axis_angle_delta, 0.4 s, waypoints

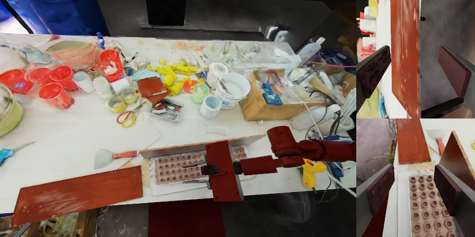R 296 67 224, 0 78 -63, 100 0 0, 45. L 140 672 23, 84 -29 -46, -50 -6 -87, 55. Camera 257 136 739, 45 -9 -89, -6 -100 7

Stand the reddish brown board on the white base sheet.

right position: 0.0 0.0 0.0; rotation: -0.87 -0.38 -0.31 0.1; gripper: 4.5
left position: 3.9 -1.1 -2.0; rotation: -0.15 -0.26 0.95 0.4; gripper: 5.5
